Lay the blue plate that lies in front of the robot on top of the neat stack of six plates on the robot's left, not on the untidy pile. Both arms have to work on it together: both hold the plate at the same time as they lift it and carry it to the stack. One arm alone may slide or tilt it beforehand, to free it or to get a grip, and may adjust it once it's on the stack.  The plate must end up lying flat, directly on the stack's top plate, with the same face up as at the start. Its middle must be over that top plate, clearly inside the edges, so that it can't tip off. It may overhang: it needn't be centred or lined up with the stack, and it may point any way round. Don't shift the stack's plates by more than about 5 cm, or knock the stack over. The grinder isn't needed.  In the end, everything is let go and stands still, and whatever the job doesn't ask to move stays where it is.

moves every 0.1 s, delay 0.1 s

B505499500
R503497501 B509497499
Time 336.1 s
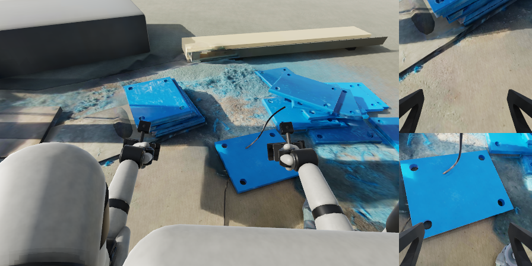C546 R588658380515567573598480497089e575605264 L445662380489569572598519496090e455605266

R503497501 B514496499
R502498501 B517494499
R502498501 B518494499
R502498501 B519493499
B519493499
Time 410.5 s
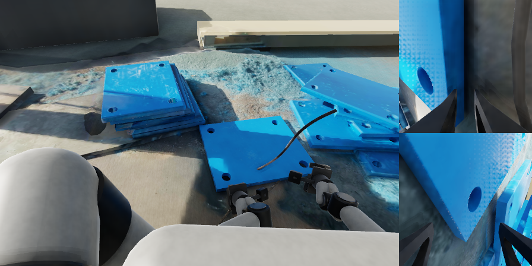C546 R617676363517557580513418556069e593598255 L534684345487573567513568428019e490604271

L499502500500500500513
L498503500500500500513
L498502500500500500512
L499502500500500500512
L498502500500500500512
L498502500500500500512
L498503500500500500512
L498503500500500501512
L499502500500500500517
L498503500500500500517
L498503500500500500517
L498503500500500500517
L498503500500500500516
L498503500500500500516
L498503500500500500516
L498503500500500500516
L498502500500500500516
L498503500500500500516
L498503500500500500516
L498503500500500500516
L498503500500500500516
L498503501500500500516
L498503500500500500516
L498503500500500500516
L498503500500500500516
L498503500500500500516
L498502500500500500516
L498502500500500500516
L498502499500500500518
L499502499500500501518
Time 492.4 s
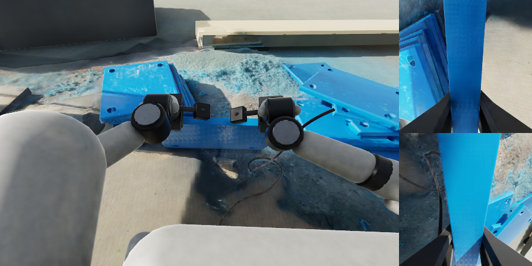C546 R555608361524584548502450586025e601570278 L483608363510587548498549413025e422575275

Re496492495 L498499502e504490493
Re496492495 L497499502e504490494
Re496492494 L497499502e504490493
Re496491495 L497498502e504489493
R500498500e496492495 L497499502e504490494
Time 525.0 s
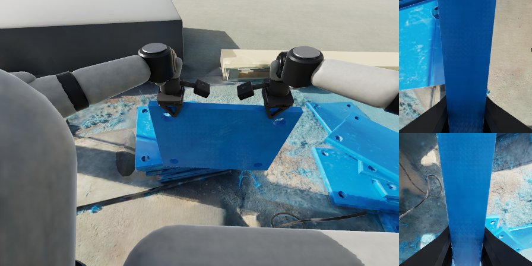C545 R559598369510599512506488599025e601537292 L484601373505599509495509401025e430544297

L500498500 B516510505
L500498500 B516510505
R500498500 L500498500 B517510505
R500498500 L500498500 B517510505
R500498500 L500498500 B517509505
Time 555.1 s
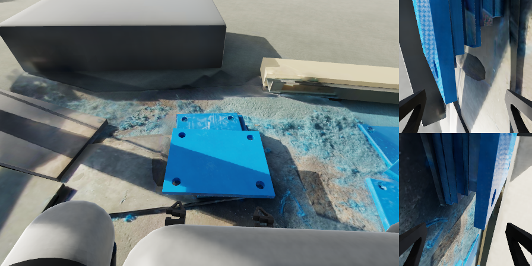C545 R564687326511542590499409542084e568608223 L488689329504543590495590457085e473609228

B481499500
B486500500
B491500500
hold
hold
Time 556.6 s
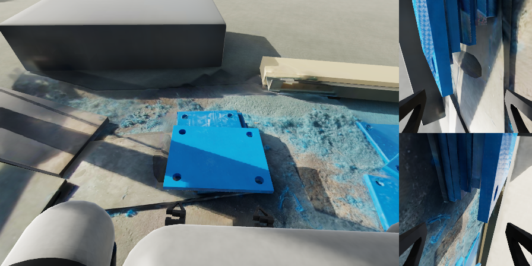C546 R562690322512542590500409542084e564611220 L486692328506543590494590457085e469612227

hold
hold
hold
hold
hold
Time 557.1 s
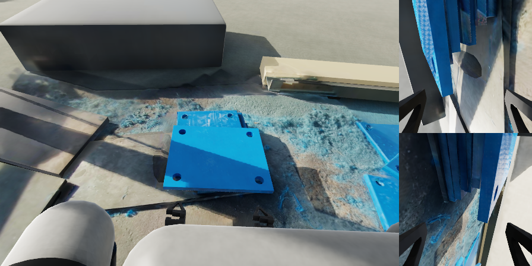C546 R562690322512542590500409542084e564611220 L486692328506543590494590457085e469612227

done
